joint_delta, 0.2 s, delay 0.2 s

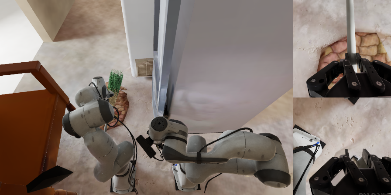R joints 76 -64 -7 -165 -9 103 129, 107 -6 290, 7 2 -100, 80 60 6, 38. L joints 43 12 -26 -130 11 116 17, 398 366 105, -40 -4 -91, 10 99 -8, 21. Camera -176 39 1238, 54 0 -84, -3 -100 -2

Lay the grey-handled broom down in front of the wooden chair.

R500500500500500500500501 L492444483404510549511479
